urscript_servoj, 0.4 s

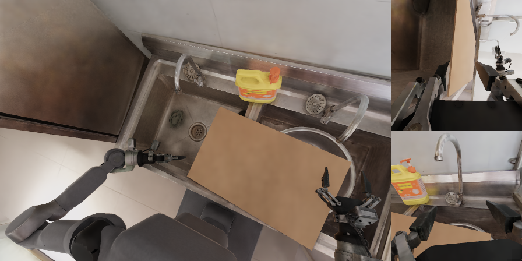R joints -99 65 73 134 39 -34 -24, 419 -334 180, 93 25 -28, 25 -97 -1, 88. L joints 128 -27 -57 -117 -110 40 28, 252 191 50, 38 -87 -32, 9 -30 95, 46. Camera 350 -87 863, 4 31 -95, 36 -89 -28
servoj([-1.7197, 1.1309, 1.2673, 2.3437, 0.6731, -0.5922, -0.4177]) # right
rq_move(0) # right
servoj([2.2263, -0.4742, -0.9951, -2.0453, -1.9205, 0.6948, 0.4889]) # left
rq_move(122) # left

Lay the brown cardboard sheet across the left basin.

servoj([2.2700, -0.4087, -0.9877, -2.0336, -1.9529, 0.6655, 0.5070]) # left
rq_move(124) # left
